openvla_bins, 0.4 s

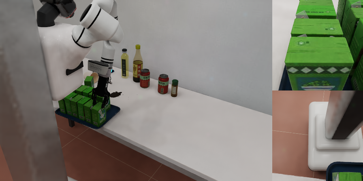R -177 61 1211, -22 94 27, -87 -32 39, 44. L -365 71 1409, 63 78 5, -49 44 -75, 0. Camera 788, 0 -86 -51

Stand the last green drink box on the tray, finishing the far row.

122 108 131 127 160 147 229 128 128 128 128 128 128 0
